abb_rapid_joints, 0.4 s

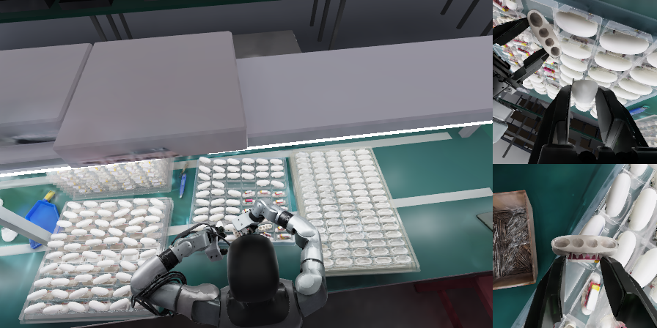R joints -82 -26 69 32 21 4 69, 278 35 73, -25 53 -81, 89 45 2, 32. L joints -62 86 -56 -32 39 -18 -48, 275 118 130, 50 -27 -83, -2 95 -33, 22. Camera -89 20 1079, 57 -3 -82, -9 -100 -3
T_ROB_R: MoveAbsJ [-82.3,-26.3,69.1,32.2,21.0,4.0,68.9], vmax, fine, tool0;
T_ROB_R: g_MoveTo 32.2;
T_ROB_L: MoveAbsJ [-61.8,85.6,-55.7,-32.3,39.4,-17.9,-47.6], vmax, fine, tool0;
T_ROB_L: g_MoveTo 22.4;

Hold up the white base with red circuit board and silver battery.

T_ROB_R: MoveAbsJ [-76.1,-24.8,63.1,32.3,30.5,11.4,63.3], vmax, fine, tool0;
T_ROB_R: g_MoveTo 20.8;
T_ROB_L: g_MoveTo 15.5;
